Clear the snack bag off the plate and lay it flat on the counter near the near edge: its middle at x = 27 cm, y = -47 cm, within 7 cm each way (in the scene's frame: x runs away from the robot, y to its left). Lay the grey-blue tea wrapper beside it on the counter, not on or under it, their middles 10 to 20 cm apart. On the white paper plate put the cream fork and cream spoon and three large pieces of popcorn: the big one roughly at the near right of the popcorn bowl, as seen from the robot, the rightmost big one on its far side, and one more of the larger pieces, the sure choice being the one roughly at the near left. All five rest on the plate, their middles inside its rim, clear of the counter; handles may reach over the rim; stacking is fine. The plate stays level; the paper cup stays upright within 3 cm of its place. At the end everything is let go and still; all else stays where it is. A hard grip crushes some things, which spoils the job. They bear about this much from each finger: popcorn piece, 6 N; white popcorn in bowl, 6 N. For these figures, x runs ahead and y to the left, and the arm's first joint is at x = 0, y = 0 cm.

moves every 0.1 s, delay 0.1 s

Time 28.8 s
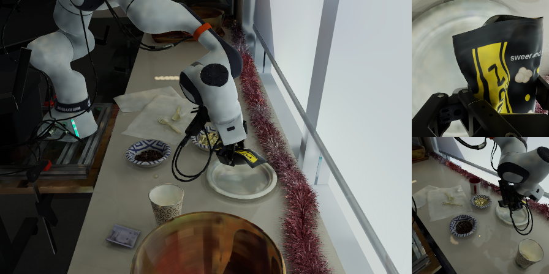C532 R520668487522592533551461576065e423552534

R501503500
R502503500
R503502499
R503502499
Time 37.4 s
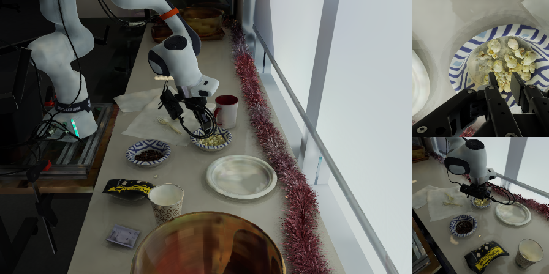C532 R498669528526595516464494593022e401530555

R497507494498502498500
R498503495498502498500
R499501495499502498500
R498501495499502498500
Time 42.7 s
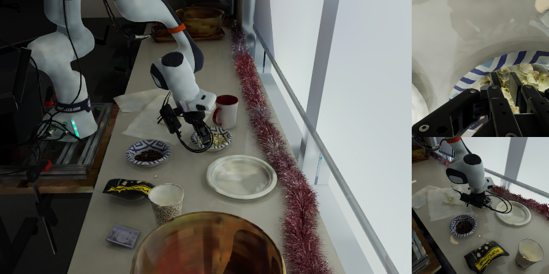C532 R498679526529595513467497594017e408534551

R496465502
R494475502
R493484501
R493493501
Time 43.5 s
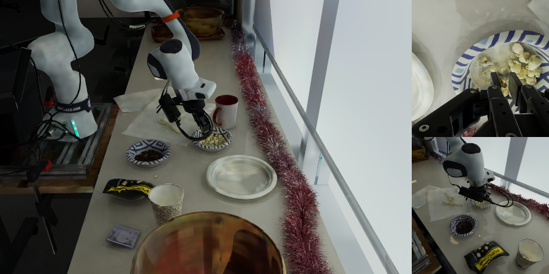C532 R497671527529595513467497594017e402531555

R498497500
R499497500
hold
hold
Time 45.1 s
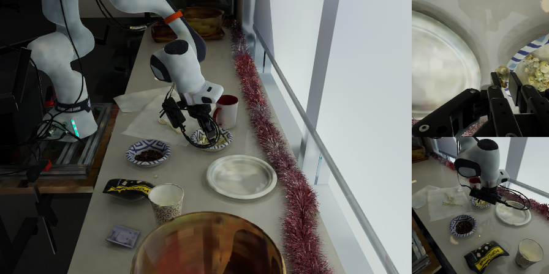C532 R504667503528595512468497595017e407535547

R537533438
R531542453
R523543472
R517540485
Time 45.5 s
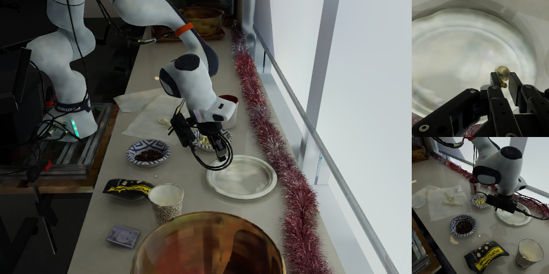C532 R510672489528595512468497595017e414541540

R514528491
R512517493
R512509493
R511506493
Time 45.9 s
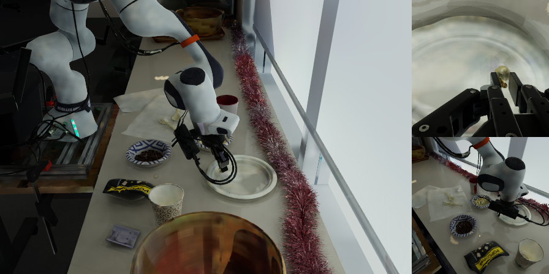C532 R511679488526596514467495594017e418546536

R510507494
R509508495
R507508495
R506507496
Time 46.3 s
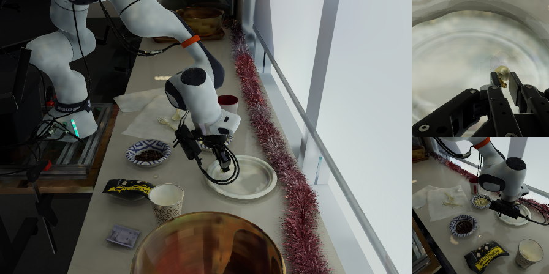C532 R512680487527595514466496594017e419547535

R504504497
R503501499
R502499501
R501497502
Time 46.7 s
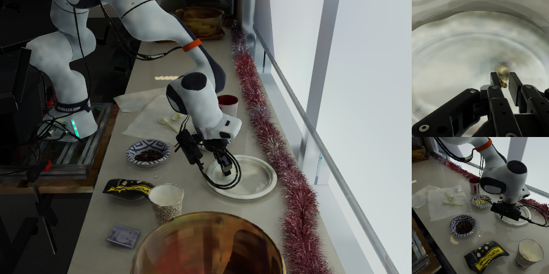C532 R513681486528595514465497594017e420549534

R500497502
R499498501
R498498501
R498498501
R498498501
R498498501
R498498501
R498498501500500501517
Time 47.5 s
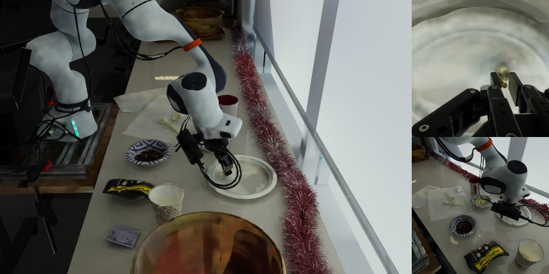C532 R514681486528595514466496594017e420549534

R498498501500500501517
R498499501500500501514
R498499501500500501505
R497500501
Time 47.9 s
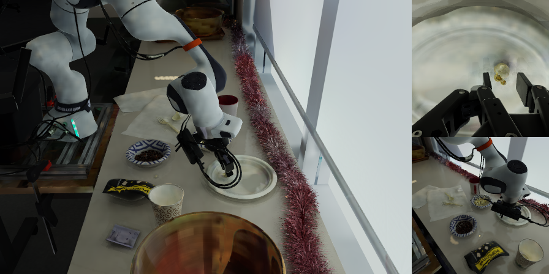C532 R514681486528595514466497594034e420549534

R497500501
R497500502
R497500502
R498500502
R498500502
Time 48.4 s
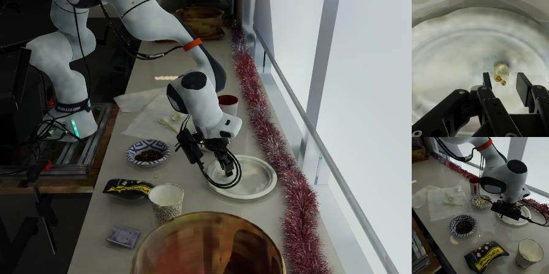C532 R514681486528595514466497594034e420549534

hold
R497491501500499501500
R495482501
R493475512499490503500
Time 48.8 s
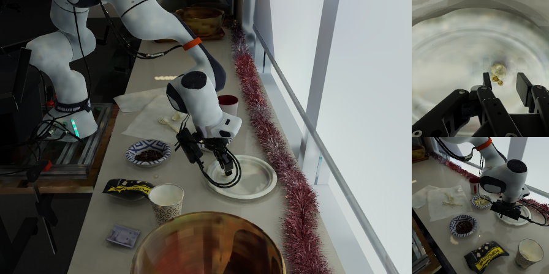C532 R513680487527595514465496594034e419548535

R492471523499482506500
R493475537498474508500
R496480545497468509500
R497486549496465509500
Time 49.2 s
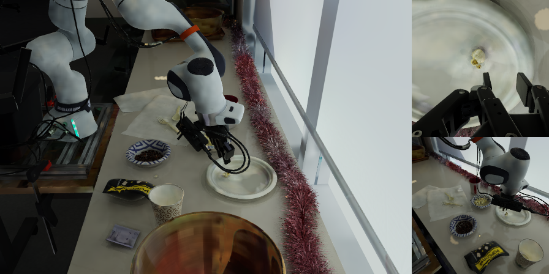C532 R511671496517597519447493584034e416543539

R498489550495464509500
R500491548494464508491
R501490547494463508491
R502490547493463507494
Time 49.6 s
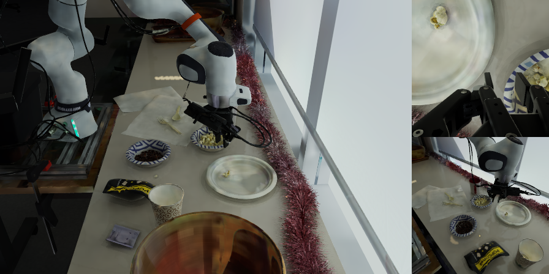C532 R510668511502598518424490565028e416541545

R503489546493463507500
R504494543493465505500
R505499540493467504500
R504511527495475503500
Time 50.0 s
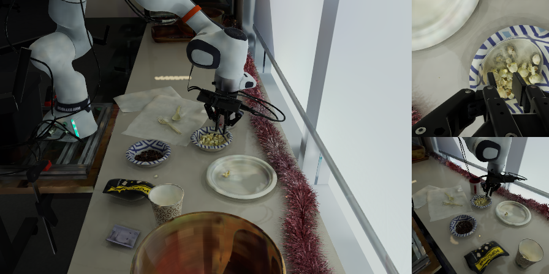C532 R510666528488599507406486532025e417539551

R503520516496483502500
R503519505498490501500
R505515498499494499500
R509511496500496498500
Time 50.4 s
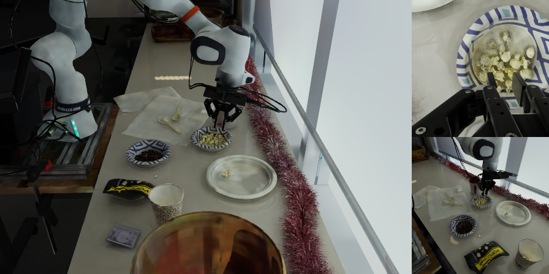C532 R508669533484599503404483521025e418540553

R511509496500497497500
R511508496500497497500
R511508496500497497500
R509507496500498498500
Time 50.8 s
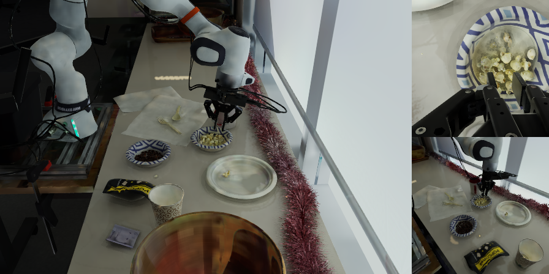C532 R508669533484599502403484520025e418540553

R507506497
R505503498
R505500499
R504498500
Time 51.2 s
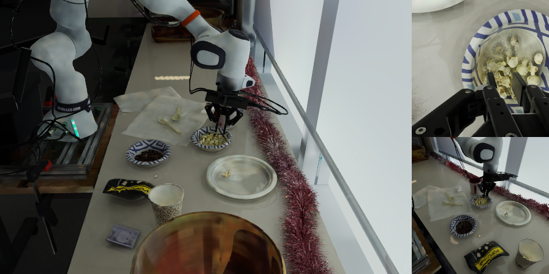C532 R510671532486599502403486518025e419541553

R503498501
hold
hold
R498500501
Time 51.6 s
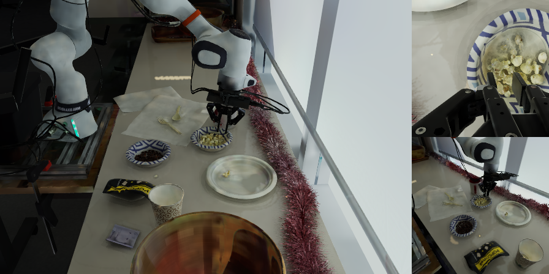C532 R511671532487599502403486518025e420541552

R497500500
R498500500
R498500500
R498499500
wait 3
